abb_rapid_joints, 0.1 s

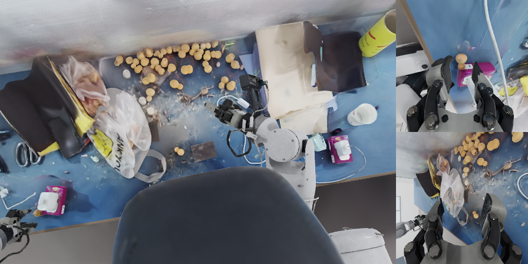R joints -93 -88 88 -130 -46 21 68, 396 -87 217, 64 58 -50, 4 -68 -73, 69. L joints 73 15 -12 -100 -90 4 -10, 169 563 53, 26 -5 -96, 96 -5 26, 32. Camera 184 -1 1009, 18 -3 -98, -16 -99 0
T_ROB_R: MoveAbsJ [-93.2,-88.2,87.6,-130.4,-46.2,20.5,68.0], vmax, fine, tool0;
T_ROB_R: g_MoveTo 69.1;
T_ROB_L: MoveAbsJ [72.8,15.4,-12.2,-100.0,-89.7,4.0,-10.4], vmax, fine, tool0;
T_ROB_L: g_MoveTo 31.6;

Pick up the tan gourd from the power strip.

T_ROB_R: MoveAbsJ [-93.2,-87.5,87.4,-130.4,-46.0,20.7,67.8], vmax, fine, tool0;
T_ROB_R: g_MoveTo 68.6;
T_ROB_L: MoveAbsJ [72.8,15.1,-12.3,-99.8,-89.5,4.2,-10.2], vmax, fine, tool0;
T_ROB_L: g_MoveTo 31.5;
